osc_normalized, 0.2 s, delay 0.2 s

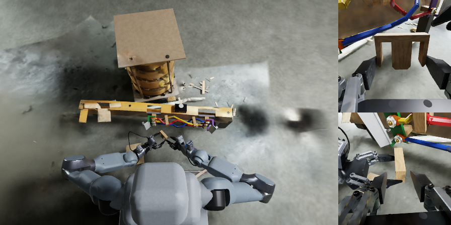R 340 -38 278, 53 64 -55, 59 -75 -30, 41. L 370 7 224, 59 -74 -32, -76 -64 8, 72. Camera 57 -22 1546, 36 -2 -93, -2 -100 1

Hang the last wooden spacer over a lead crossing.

[0.024, 0.028, -0.023, 0.000, 0.000, 0.000, 0.21, 0.004, 0.000, 0.003, 0.000, 0.000, 0.000, -0.15]
